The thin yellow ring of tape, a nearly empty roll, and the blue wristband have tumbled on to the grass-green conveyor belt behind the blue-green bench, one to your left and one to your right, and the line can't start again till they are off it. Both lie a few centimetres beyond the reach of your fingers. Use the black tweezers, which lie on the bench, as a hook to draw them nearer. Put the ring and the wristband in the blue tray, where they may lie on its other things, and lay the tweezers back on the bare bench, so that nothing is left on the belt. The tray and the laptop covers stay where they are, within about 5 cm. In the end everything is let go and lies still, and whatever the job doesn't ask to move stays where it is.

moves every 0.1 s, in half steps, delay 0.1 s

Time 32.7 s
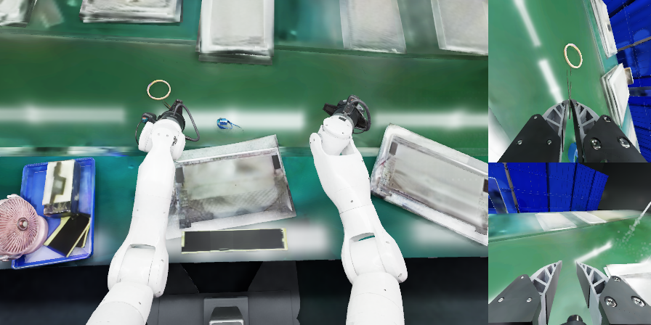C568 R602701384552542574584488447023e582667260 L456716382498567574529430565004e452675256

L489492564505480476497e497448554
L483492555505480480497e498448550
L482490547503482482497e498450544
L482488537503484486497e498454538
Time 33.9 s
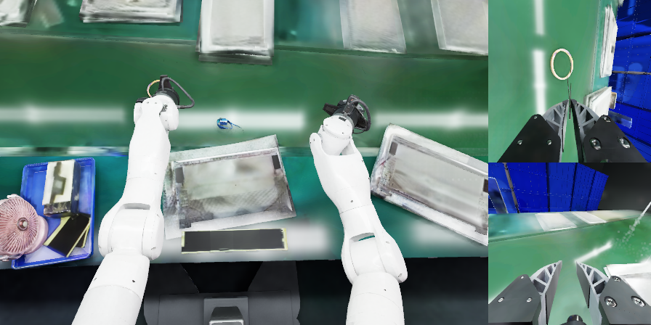C568 R602701384552542574584488447023e582667260 L451713399496564577496423564004e452659272

hold
L502510498
L504522494502500500497
L506532492
L507538488502500500497
L507534488
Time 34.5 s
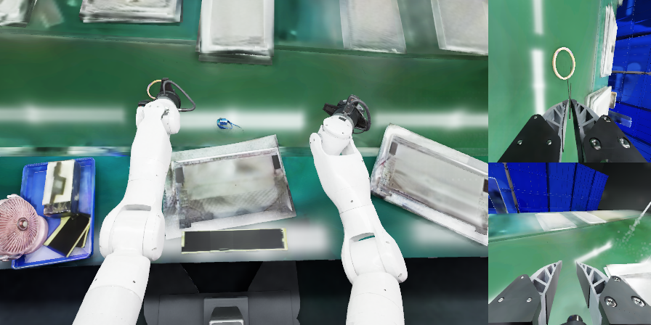C568 R602701384552542574584488447023e582667260 L452716398496563578496422562004e452659271

L504530490502500500497
L498518492502498502497
L495514488498496502497
L489508481498490500497
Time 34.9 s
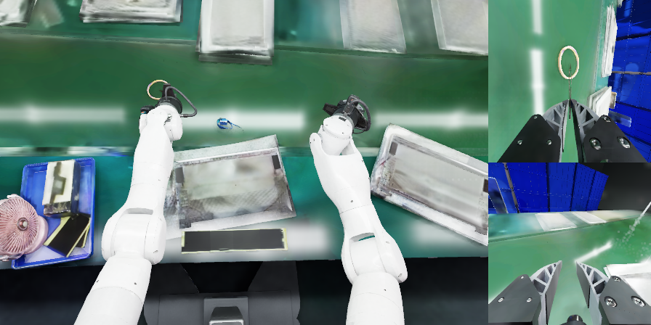C568 R602701384552542574584488447023e582667260 L452719397495561579496421561004e453662269

L481506475498486500497
L481510473500486500497
L485508479500490500497
L487510477498488500497
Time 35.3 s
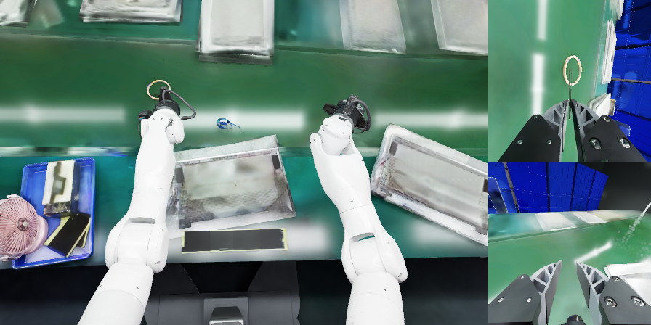C568 R602701384552542574584488447023e582667260 L449720393488561578491421560004e453667265

L483506475498486500497
L483508471498486500497
L481508471500484500497
L489508479500490500497
